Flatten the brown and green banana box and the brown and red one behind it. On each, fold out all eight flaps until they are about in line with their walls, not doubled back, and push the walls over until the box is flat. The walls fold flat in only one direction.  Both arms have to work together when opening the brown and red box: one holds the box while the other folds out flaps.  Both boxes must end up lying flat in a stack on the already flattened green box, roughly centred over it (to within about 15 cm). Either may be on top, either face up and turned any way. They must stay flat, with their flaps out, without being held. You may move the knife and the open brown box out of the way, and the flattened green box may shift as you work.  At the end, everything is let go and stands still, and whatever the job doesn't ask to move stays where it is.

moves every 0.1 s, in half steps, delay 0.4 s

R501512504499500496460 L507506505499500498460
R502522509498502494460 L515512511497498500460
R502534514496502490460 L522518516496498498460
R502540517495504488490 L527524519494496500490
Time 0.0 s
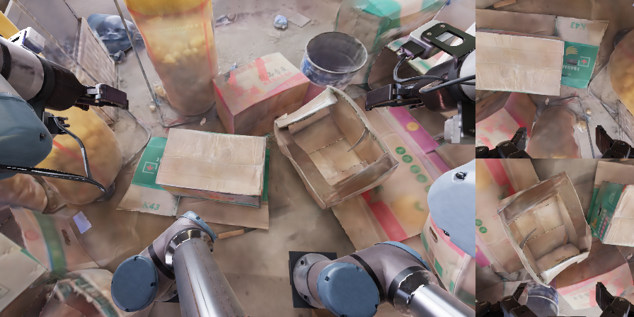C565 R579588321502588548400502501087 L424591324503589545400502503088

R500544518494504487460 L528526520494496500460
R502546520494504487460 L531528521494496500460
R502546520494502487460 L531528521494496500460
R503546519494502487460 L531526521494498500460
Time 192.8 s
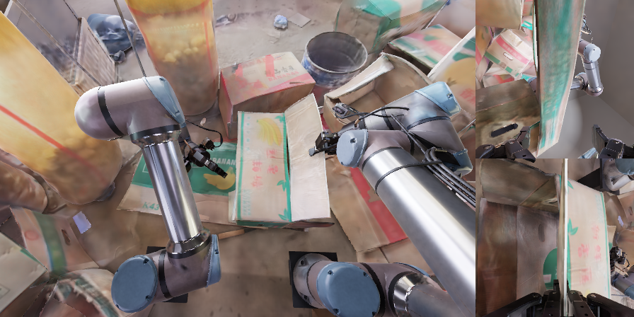C565 R557645320443582503418443505005 L483675313567462436454412504080

L508504493504504489500
L508504493504504489500
L508506493505504490500
L508506493505504490500
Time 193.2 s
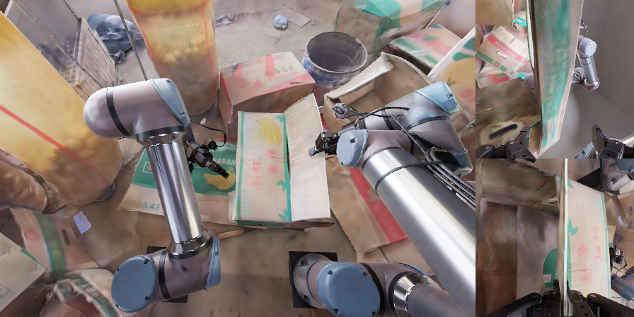C565 R557645320443582503418443505005 L483676312563460433449414503080

L506506495505504490500
L506504495505504490500
L506504495504504489500
L508504493504504489500
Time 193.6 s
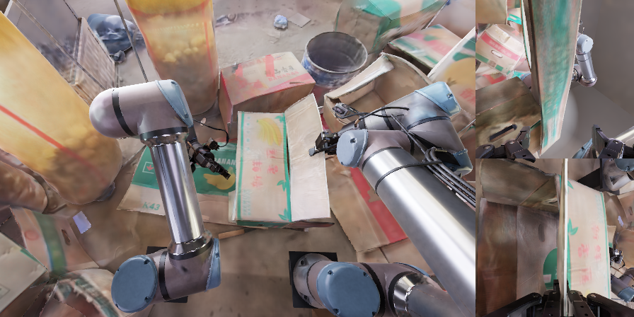C565 R557645320443582503418443505005 L484676312560459431445416502080

L508504493504504489500
L506504495503502492500
L505504496503502495500
L502504496
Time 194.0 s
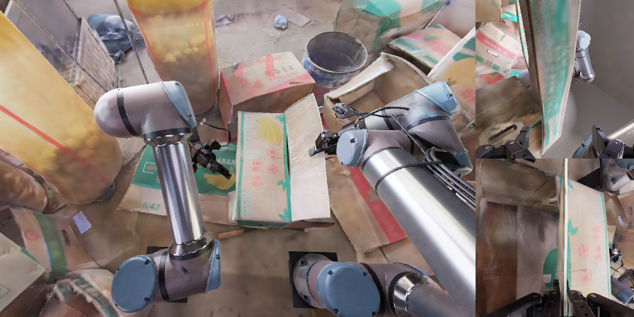C565 R557645320443582503418443505005 L485676311557458430442419501080

L502502496
hold
hold
hold
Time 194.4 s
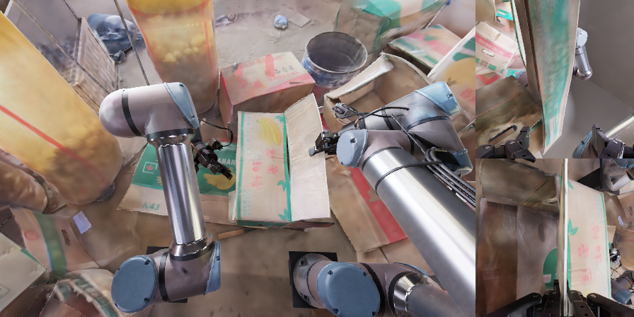C565 R557645320443582503418443505005 L485677311555458428439421500080

hold
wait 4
L510494502499500496495
L521490503501500492495
L532484504501500486495
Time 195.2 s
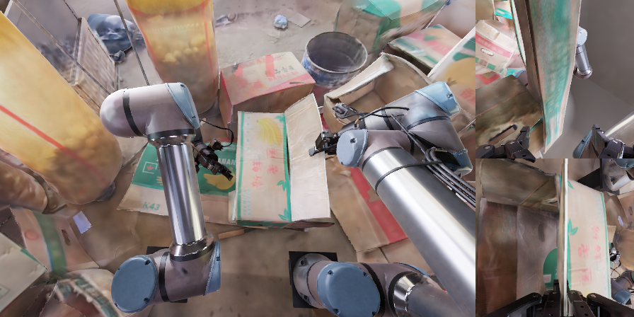C565 R557645320443582503418443505005 L486677310555457428439421500080

L535484504501500486490
L537480502501500486494
L538478501501500486495
L538474501501500486495
L535474501501500486500
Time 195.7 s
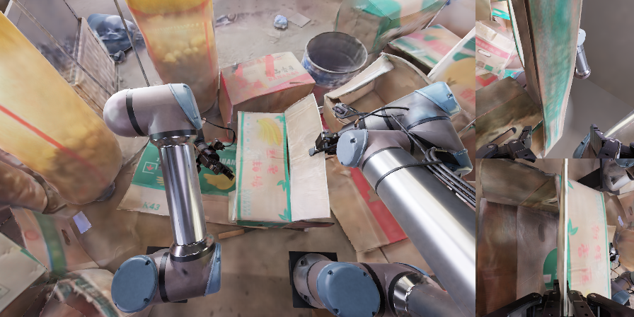C565 R557645320443582503418443505005 L488676310553455428436423500075

L535472501501500486500
L535470501499500487500
L535468501499500487500
L533470501501500489500
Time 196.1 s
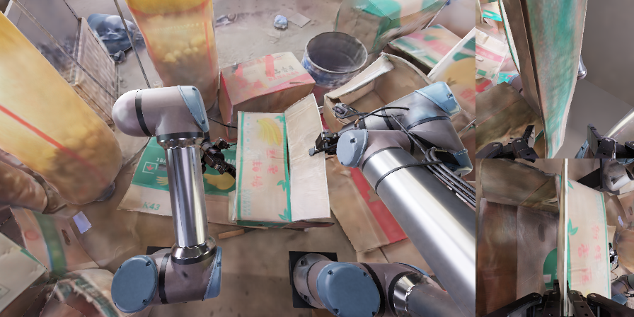C565 R557645320443582503418443505005 L492673310550453428431427500070

L524478500501500492482
L514488501500500494482
L506492500500500497466
L498494501502500499466
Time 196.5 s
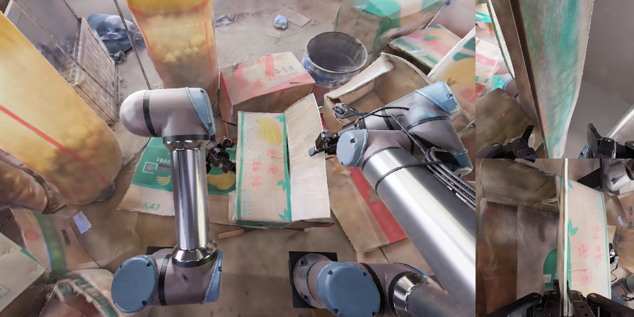C565 R557645320443582503418443505005 L497670310548450428428431500070

L496496501500500500480
L494496502500500500484
L490492501500500500484
L486488502500500500486
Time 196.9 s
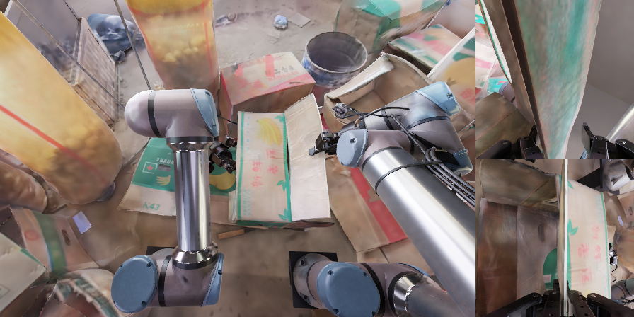C565 R557645320443582503418443505005 L498668310547449428426433500052

L486488502502500499473
L486490502502500499473
L487492501502500499485
L490494501500500500487
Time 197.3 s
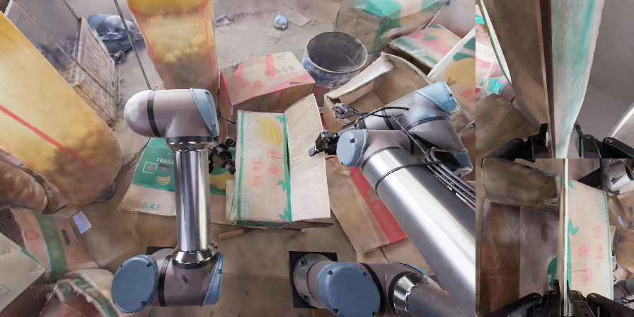C565 R557645320443582503418443505005 L498668310547449428426433500036

L493496501
L496496501
L496496501
L498496501
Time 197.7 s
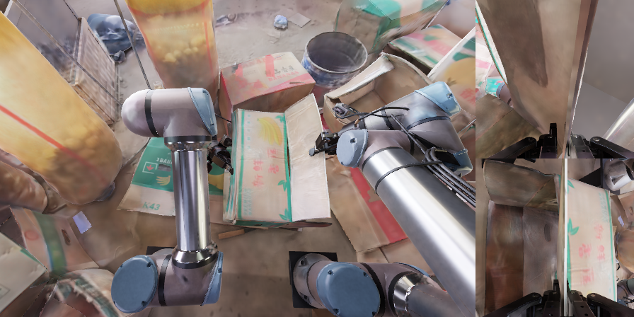C565 R558645320443582503418443505005 L496667310546448428426433500010

hold
hold
hold
hold
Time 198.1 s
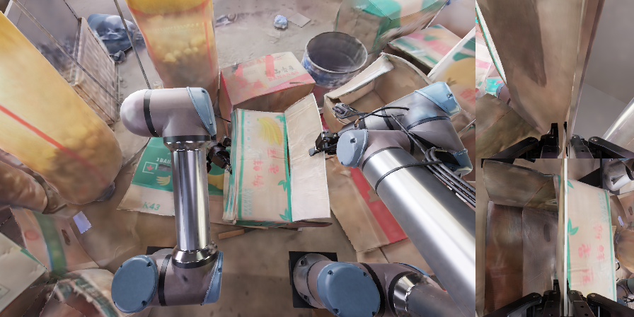C565 R557645320443582503418443505005 L495666310546449428426433500010

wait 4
L496502501502500514500
L492502499502498530500
L489504499501498544500
L486502499502498554500
L486502499502498560500
L486502499500496561500
L487500501502496562500
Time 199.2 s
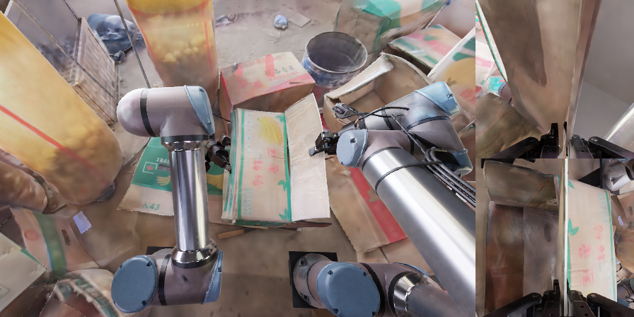C565 R557645320443582503418443505005 L495666311550453428431428500010

L487500501502496562500
L487498501502496562500
L487498501502496562500
L487496501500496564500
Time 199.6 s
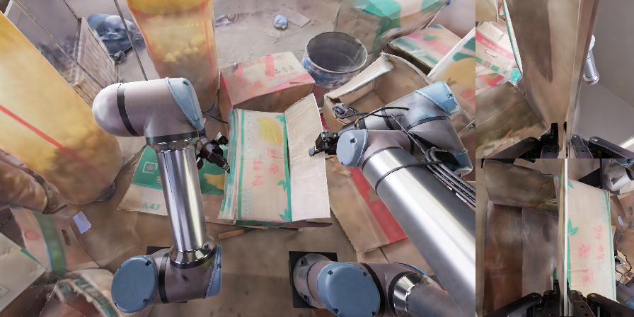C565 R557645320443582503418443505005 L493666310561467428451413499010

L489496499500496564500
L490496501500496564500
L490494501502496562500
L492494499502496562500
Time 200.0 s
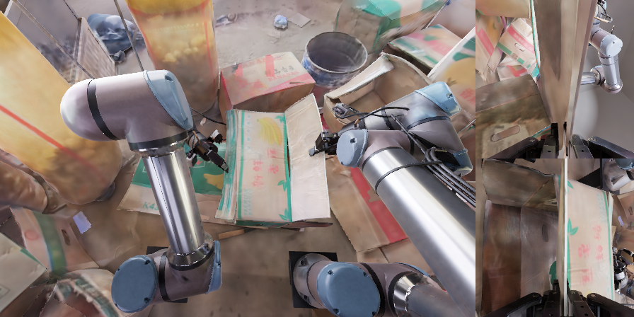C565 R557645320443582503418443505005 L492666310568484429475403498009

L492494499502496562500
L492492499502496562500
L492492499500498564500
L494494500500498548500
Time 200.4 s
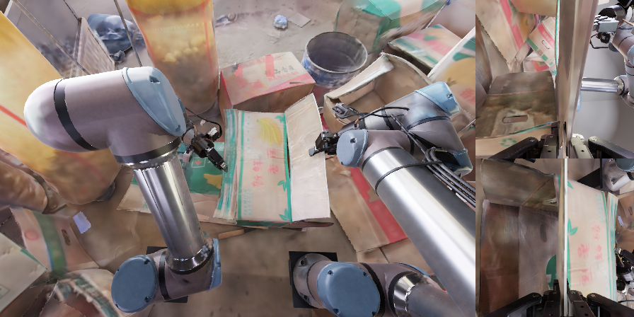C565 R557645320443582503418443505005 L490665311571503429501400497009

L496498498501500534500
L499500498500500518500
L499500498501500510500
hold
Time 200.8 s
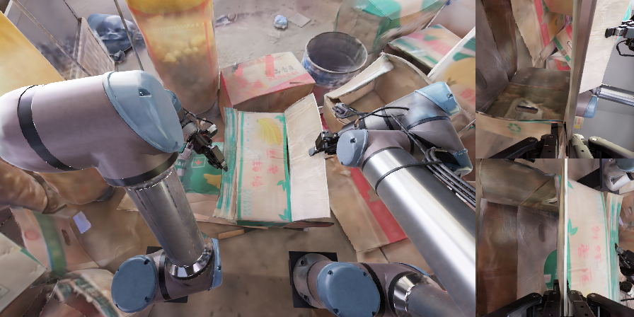C565 R557645320443582503418443505005 L490664311569521431527404497009

hold
hold
hold
hold
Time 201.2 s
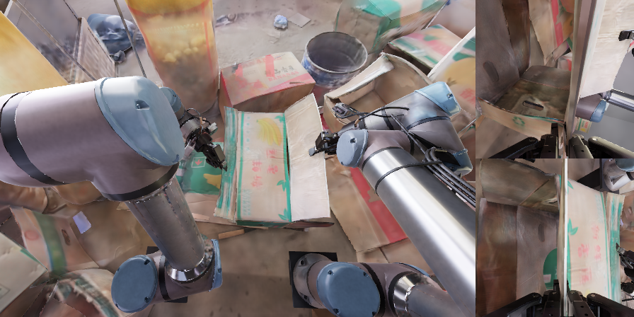C565 R557645320443582503418443505005 L489664311567527431534406497009

hold
L500502500500500500523
L500502500500500500523
L500502500500500500523
